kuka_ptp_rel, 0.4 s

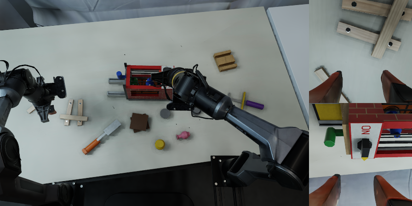R joints 41 85 -63 -29 50 -114, 319 -127 211, 57 -3 -82, 16 99 7, 34. L joints 12 104 -63 -1 55 88, 317 322 81, 0 0 -100, -99 -13 0, 44. Camera 6 -2 869, 32 -7 -94, -14 -99 2

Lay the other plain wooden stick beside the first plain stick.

L: PTP_REL {A1 -4.77, A2 -2.96, A3 3.51, A4 -0.14, A5 -0.73, A6 4.43}
